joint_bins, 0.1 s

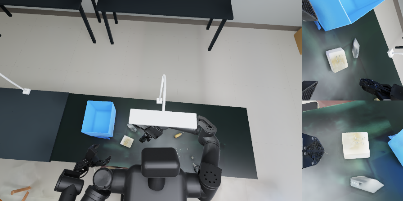R joints -63 -20 85 -100 -103 64 -24, 257 103 102, -18 40 -90, 87 -36 -33, 0. L joints 90 25 48 -144 26 11 -35, 158 333 190, 56 -41 -72, -58 -81 0, 108. Camera 51 36 1382, 38 1 -92, 7 -100 2

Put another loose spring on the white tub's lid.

130 139 129 143 137 123 140 0 128 128 128 128 128 128 128 255
